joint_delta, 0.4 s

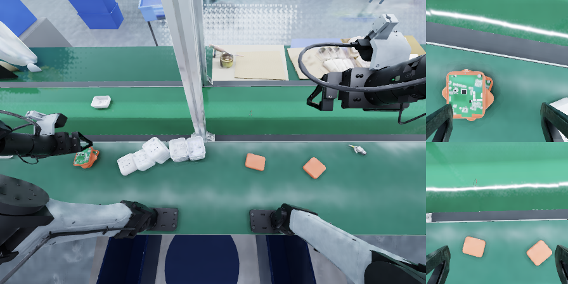R joints -13 76 99 -84 -7 -11, 274 -273 312, 50 1 -87, 1 -100 -1, 98. L joints 57 96 73 -52 16 43, 236 502 112, 37 6 -93, 19 -98 1, 85. Camera 52 -1 554, 42 1 -91, 2 -100 -1

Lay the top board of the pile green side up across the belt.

L544558493556527554499
